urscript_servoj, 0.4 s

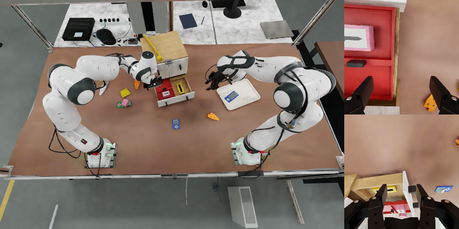R joints 35 -3 -12 -143 47 141 72, 423 -259 159, -4 50 -87, -100 -7 0, 54. L joints -36 16 -6 -121 4 136 115, 435 149 127, 1 3 -100, -33 94 2, 88. Camera -274 -8 1192, 41 1 -91, -1 -100 -2
servoj([0.6080, -0.0472, -0.2159, -2.4898, 0.8187, 2.4544, 1.2492]) # right
rq_move(100) # right
servoj([-0.6319, 0.2765, -0.1084, -2.1065, 0.0769, 2.3733, 2.0140]) # left
rq_move(1) # left

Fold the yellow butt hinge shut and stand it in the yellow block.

rq_move(97) # right
servoj([-0.5979, 0.2103, -0.0594, -2.2491, 0.1399, 2.4968, 1.9811]) # left
rq_move(2) # left
